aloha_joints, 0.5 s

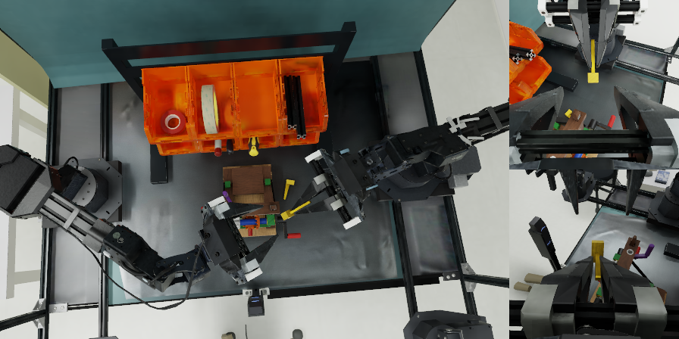R joints 15 -30 30 17 26 -18, -127 -103 366, -36 83 -43, 92 39 -1, 4. L joints -35 8 -11 63 62 -74, -152 -32 385, 37 -85 -38, -92 -40 0, 55. Camera -198 -10 1043, 22 -1 -98, -8 -100 0
[-0.611, 0.142, -0.186, 1.102, 1.090, -1.299, 0.97, 0.259, -0.525, 0.518, 0.294, 0.462, -0.306, 0.07]

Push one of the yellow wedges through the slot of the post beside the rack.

[-0.611, 0.142, -0.187, 1.102, 1.090, -1.299, 1.00, 0.258, -0.527, 0.501, 0.285, 0.445, -0.296, 0.00]
